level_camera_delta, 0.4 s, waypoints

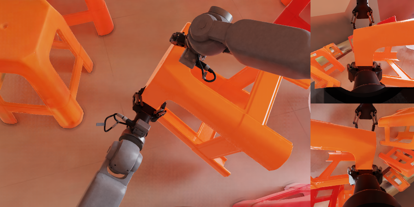R 98 772 569, -9 87 49, -86 -31 39, 80. L -1 894 469, 30 36 89, 84 34 -42, 79. Camera 1251, 0 90 43, 100 0 0

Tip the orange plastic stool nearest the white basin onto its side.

R483541506498492483460 L514549488488489485461
